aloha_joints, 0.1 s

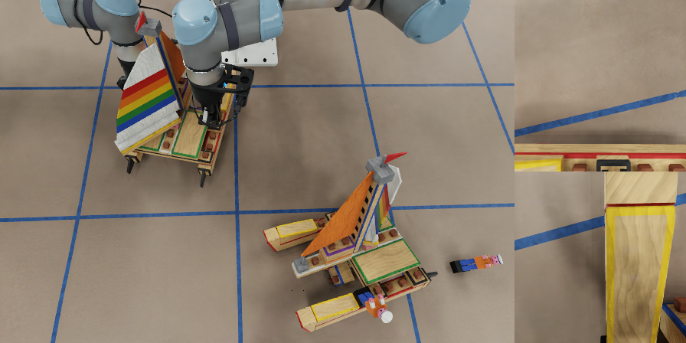R joints 17 -80 116 -80 91 273, 310 -235 48, 19 1 -98, 26 96 6, 32. L joints -23 -149 -82 -81 -104 -149, 387 -58 99, 2 5 -100, 97 -25 1, 13. Camera 851 -9 816, -41 6 -91, 5 100 5
[-0.403, -2.601, -1.430, -1.406, -1.806, -2.600, 0.15, 0.299, -1.395, 2.019, -1.392, 1.586, 4.759, 0.37]

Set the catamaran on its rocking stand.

[-0.375, -2.704, -1.368, -1.244, -1.715, -2.598, 0.00, 0.287, -1.471, 1.963, -1.120, 1.565, 4.794, 0.00]
